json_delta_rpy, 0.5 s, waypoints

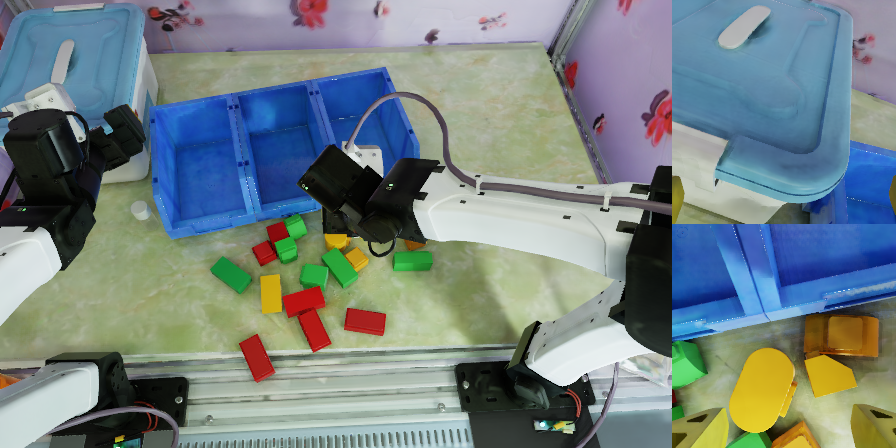R 259 -62 105, 56 7 -83, 3 -100 -6, 53. L 368 334 198, 92 22 -33, 30 -93 22, 93. Camera -106 -15 707, 50 -2 -87, -5 -100 0

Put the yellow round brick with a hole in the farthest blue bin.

{"right": {"position": {"x": -2.4, "y": 23.6, "z": -11.3}, "rotation": {"roll": -4.0, "pitch": 10.2, "yaw": -22.6}, "grip": 0.94}, "left": {"position": {"x": 0.1, "y": 0.0, "z": 0.2}}}
